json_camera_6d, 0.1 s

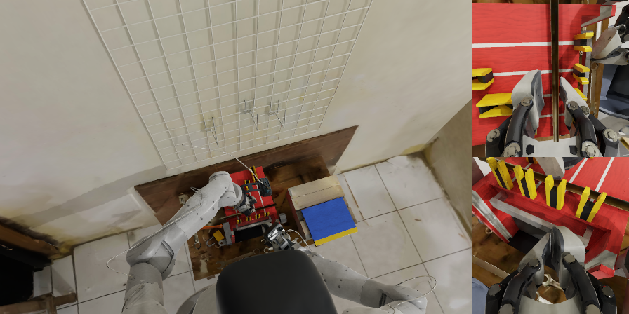R 106 271 1363, -64 -49 59, 73 -63 28, 0. L 62 196 1354, 45 37 81, 26 81 -52, 19. Camera 1481, -1 -41 -91
{"right": {"position": [0.106, 0.271, 1.363], "rotation": [-0.235, -0.610, -0.757, 0.730, -0.625, 0.277], "gripper": 0.000}, "left": {"position": [0.062, 0.196, 1.354], "rotation": [0.856, -0.444, -0.266, 0.261, 0.814, -0.519], "gripper": 0.019}}

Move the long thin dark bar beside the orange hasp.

{"right": {"position": [0.106, 0.271, 1.363], "rotation": [-0.235, -0.610, -0.757, 0.731, -0.624, 0.275], "gripper": 0.000}, "left": {"position": [0.066, 0.201, 1.359], "rotation": [0.858, -0.439, -0.267, 0.255, 0.815, -0.521], "gripper": 0.015}}
